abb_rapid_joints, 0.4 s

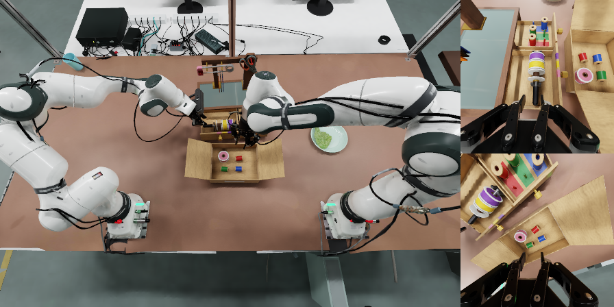R joints 16 10 39 -123 18 129 76, 265 -32 186, -28 19 -94, -54 -84 -1, 40. L joints 44 54 -73 -132 60 150 16, 444 158 100, 3 -45 -89, -100 -7 0, 38. Camera -110 8 1027, 37 1 -93, 0 -100 -1
T_ROB_R: MoveAbsJ [15.6,9.7,39.3,-122.6,18.3,128.7,75.9], vmax, fine, tool0;
T_ROB_R: g_MoveTo 39.7;
T_ROB_L: MoveAbsJ [43.5,54.1,-73.1,-132.3,60.4,149.9,16.4], vmax, fine, tool0;
T_ROB_L: g_MoveTo 38.4;

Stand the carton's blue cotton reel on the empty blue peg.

T_ROB_R: MoveAbsJ [18.0,20.5,39.2,-112.7,9.1,119.9,62.3], vmax, fine, tool0;
T_ROB_L: MoveAbsJ [43.5,53.8,-73.1,-132.3,60.4,149.9,16.4], vmax, fine, tool0;
T_ROB_L: g_MoveTo 38.2;
